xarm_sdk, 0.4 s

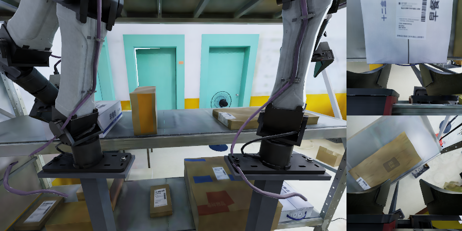R 287 -475 221, 59 -34 -73, -43 -90 7, 87. L 157 396 79, 68 3 -73, 10 -99 5, 86. Camera -308 3 241, 95 3 -30, 3 -100 -1
right.set_servo_cartesian([286.8, -474.7, 220.5, 174.3, -42.4, -21.7])
right.set_gripper_position(847)
left.set_servo_cartesian([157.1, 396.0, 79.3, 176.0, -43.0, 8.6])
left.set_gripper_position(836)

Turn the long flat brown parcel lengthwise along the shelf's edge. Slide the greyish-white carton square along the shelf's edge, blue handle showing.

right.set_gripper_position(850)
left.set_servo_cartesian([179.1, 413.3, 83.5, 177.8, -43.4, 8.1])
left.set_gripper_position(850)
